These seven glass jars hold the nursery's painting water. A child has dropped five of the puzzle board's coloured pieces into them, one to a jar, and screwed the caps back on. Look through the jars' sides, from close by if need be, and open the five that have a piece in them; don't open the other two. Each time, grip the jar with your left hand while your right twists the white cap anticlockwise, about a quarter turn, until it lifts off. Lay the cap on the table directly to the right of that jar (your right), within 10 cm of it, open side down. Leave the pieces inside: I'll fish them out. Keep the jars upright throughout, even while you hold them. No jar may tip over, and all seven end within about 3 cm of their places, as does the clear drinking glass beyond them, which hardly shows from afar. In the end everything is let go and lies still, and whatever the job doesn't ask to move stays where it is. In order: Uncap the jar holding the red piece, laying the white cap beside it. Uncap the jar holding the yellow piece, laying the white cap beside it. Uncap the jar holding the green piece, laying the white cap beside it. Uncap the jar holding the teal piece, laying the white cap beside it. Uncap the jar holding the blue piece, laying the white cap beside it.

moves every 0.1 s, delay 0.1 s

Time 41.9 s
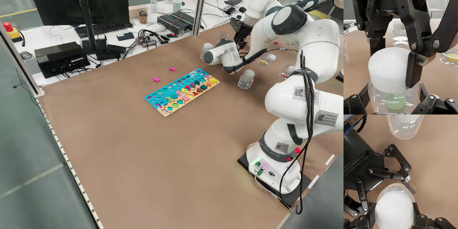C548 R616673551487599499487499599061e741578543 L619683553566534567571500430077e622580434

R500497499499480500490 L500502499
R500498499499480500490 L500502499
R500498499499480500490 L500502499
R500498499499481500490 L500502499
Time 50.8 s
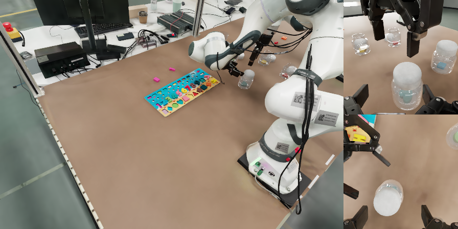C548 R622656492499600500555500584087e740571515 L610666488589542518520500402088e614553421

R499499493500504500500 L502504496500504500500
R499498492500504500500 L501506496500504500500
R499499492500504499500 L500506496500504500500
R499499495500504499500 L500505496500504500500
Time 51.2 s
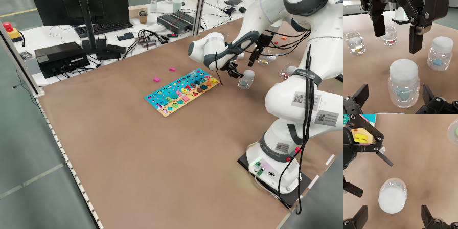C548 R622655489499600500559500581087e740573513 L610669486589543514515500401088e614555422

R498499495500504499500 L501505497499504500500
R500500495 L501503498e492501501
Le492498499
L499497499
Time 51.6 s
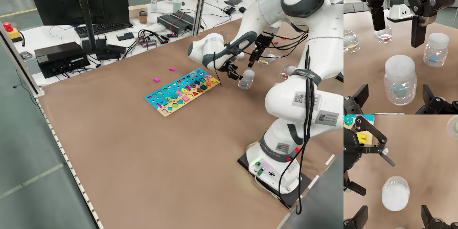C548 R622655487501600500562499578087e739576512 L611671485590543510511499401088e613556423

L500496498
L502498499
L501498499
L501498499
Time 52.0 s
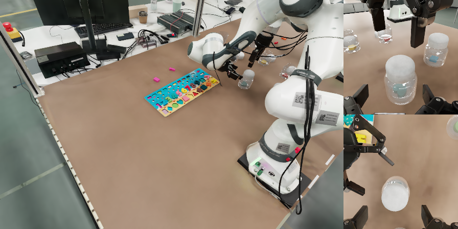C548 R622655487501600500562499578087e739576512 L610671485590543510511500401088e612556423

L501498499
L501498499
L500498499
L501498499
L501498499
L500498499
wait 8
R500512499 L509509499
R500524497 L518517499
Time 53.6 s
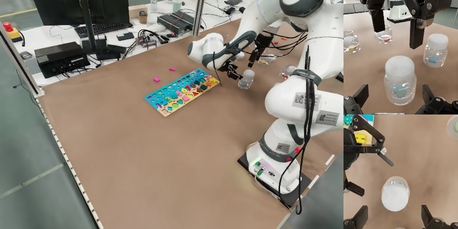C548 R622656487501600500562499578087e739576512 L611670485590543510511499401088e612556423

R499530496 L524524501
R499525498 L521522503
R499517499 L516515503
R499514499 L511511502e498502502
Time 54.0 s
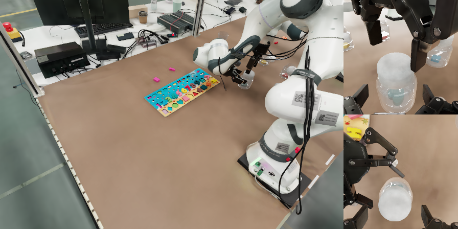C548 R622666486501600500562500578087e738578512 L619678485590543510511499401088e615558424

R499513499 L510510501e497502501
R499508500 L506507501
R499505500 L504504501
R499505500 L505505502
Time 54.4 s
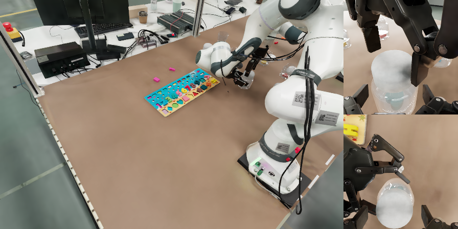C548 R622670486501600500562500578087e738580512 L623681485590543510511499401088e615559425

R499507500 L507507502
R499508500 L506507501
R499507500 L505507501
R499505500 L504505502
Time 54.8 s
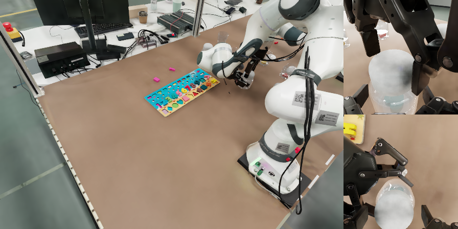C548 R622673486501600500562500578087e737581512 L625683485590543510511499401088e616559425

R499502500500500501460 L503504502501500500460
R499499500500500501460 L502503502501500500460e496500500
R500498500500500500460 L500503501500500500460e495500500
R500499500501500500460 L500502501500500500460
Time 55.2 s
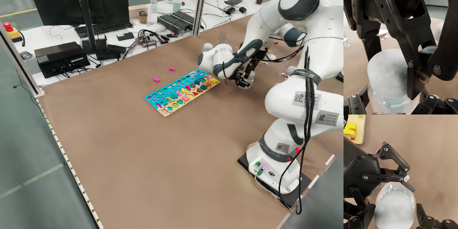C548 R622673486500600499562500578069e737580512 L626683485590542510511500401077e616560425

R500500500501500500460 L499502500500500501460
R500501500501500500460 L500502500500500501460
R500501500500500499460 L500502500
R500501500500500499460 L500502500
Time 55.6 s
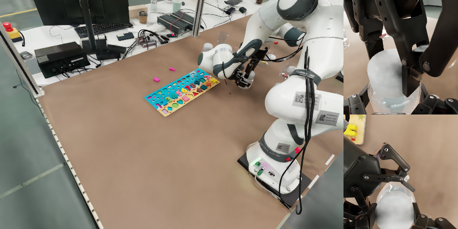C548 R622673486500600500562500578061e737580512 L626683485590542510511500401077e615559425

L500502500
L500502500
L500502500
L500502500
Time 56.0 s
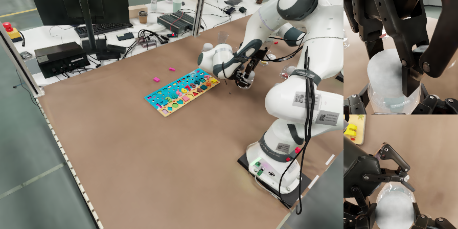C548 R622673486500600500562500578061e737581512 L626683485590542510511500401077e615559425

L500502500
L500502500
L500502500
R500499500500494500490 L500502500
R500496500500488501490 L500502500
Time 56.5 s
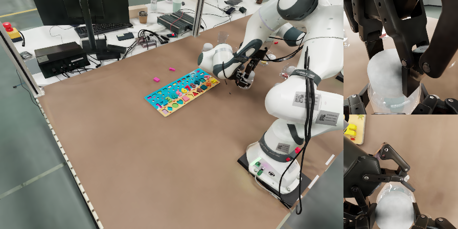C548 R622673486501600500561500579061e737582512 L626683485590542510511500401077e615559425

R500496500500479500490 L500502500
R500497500500474500490 L500502500
R500496500500464500490 L500502500
R500496500500456500490 L499502500
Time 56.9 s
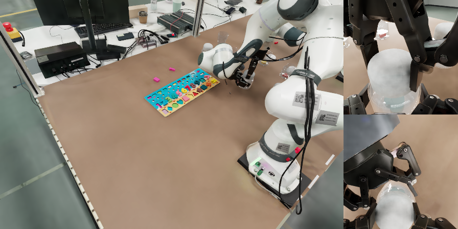C548 R622673486501600500531499595061e737582512 L626683485590542510511500401077e615559425

R500496501499451500490 L499502500
R500497501499448500490 L499502500
R500497501499450500490 L499502500
R500497502500451500490 L499502500
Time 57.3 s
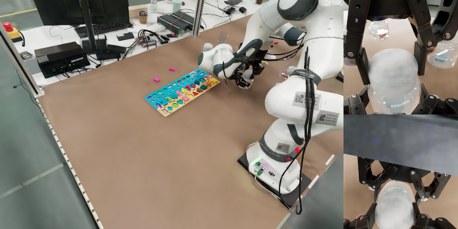C548 R622673485500600500459500591061e737583514 L626683486590542510511500401077e615559425

R500491502500465500490 L499502500
R500486502500478500490 L499502500
R499473503501489500490 L499502500
R499464502 L499502500
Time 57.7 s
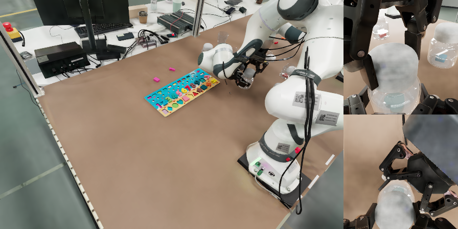C548 R622669485500600499423501563061e737583515 L626683486590542510511500401077e615559425

R500474502 L500502499
R501491501 L500502499
R501504499 L500502499
L500502499
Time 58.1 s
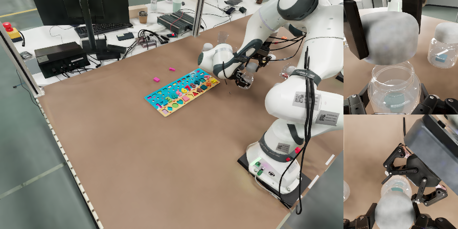C548 R622662486501600501422500562061e737580514 L626683486590542510511500401077e615559425

R499496499 L500502499
R500497499 L500502499
R500497499 L500502499
R500498499 L500502499
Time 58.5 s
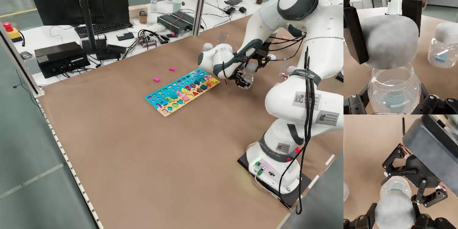C548 R622662486500600500422500562061e738579515 L626683486590542510511500401077e615559425

R500498499 L500502499
R500498499 L500502499
R500498499 L500502499
R500497499 L500502499
R501498499 L500502499
R501498499 L500502499
R501498499 L500502499
R500498499 L500502499
L500502499
L500502499
L500502499
L500502499
R512498509499505500490 L500502499
R524497519500509500490 L500502499
R524497520500507500490 L500502499
R524500517499507500490 L500502499
R523505514499510501490 L500502499
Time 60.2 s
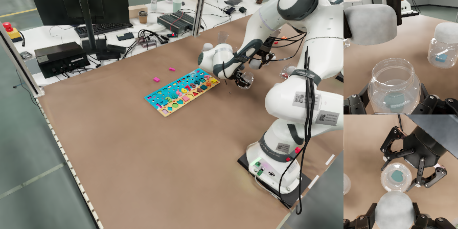C548 R629660493501600500428500570061e742566522 L626683486590542510511500401077e615559425

R529506523500511501490 L500502499
R520500516500507501490 L500502499
R509514503500507500490 L500502499
R502531497500509500490 L500502499
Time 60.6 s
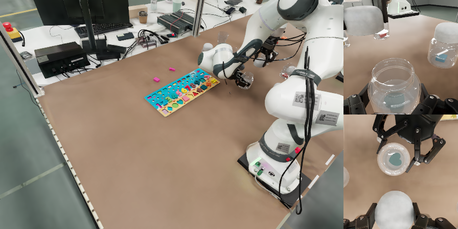C548 R638662499501600500438500579061e748557527 L626683486590542510511500401077e615559425

R503542502500511500490 L500502499
R501524504500507501490 L500502499
R500517501501506501490 L500502499
R499519498501507501490 L500502499
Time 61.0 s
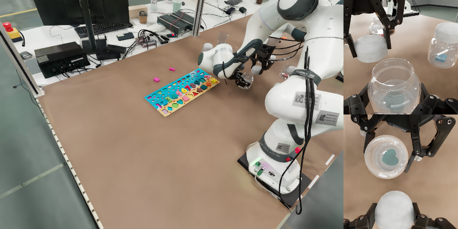C548 R639675500501600499449501586061e745561527 L626683486590542510511500401077e615559425

R499528499500507501490 L500502499
R498525500500506501490 L500502499
R498515501500505500490 L500502499
R499510499501505500490 L500502499
